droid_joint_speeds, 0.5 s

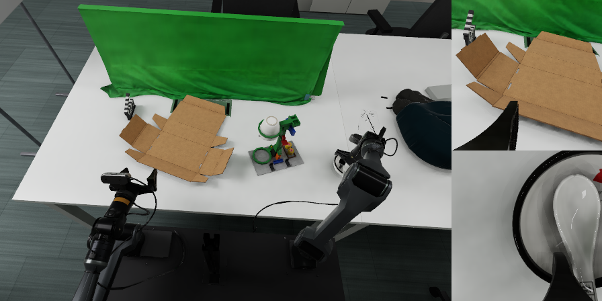R joints -31 109 -74 0 54 -1, 326 -499 63, 10 -6 -99, -52 -85 0, 36. L joints -3 12 -7 -5 18 -2, 192 284 170, 94 -7 -33, -3 -99 13, 100. Camera -167 -20 934, 52 2 -85, 7 -100 2

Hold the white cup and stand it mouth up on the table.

[0.07, -0.29, 0.09, -0.29, -0.11, 0.23, 0.65, -0.05, 0.48, -0.36, -0.47, 0.21, -0.13, 0.00]
